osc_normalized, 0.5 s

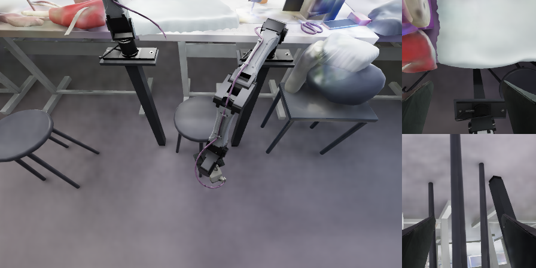R -274 -29 332, 16 22 -96, -41 90 13, 83. L 276 322 1042, 48 0 -88, -3 -100 -1, 87. Camera -660 -14 1171, 54 0 -84, 1 -100 1

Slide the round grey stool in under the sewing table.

[0.043, -0.001, -0.070, -0.001, -0.053, 0.087, -0.89, 0.000, 0.000, 0.000, 0.000, 0.000, 0.000, -1.00]
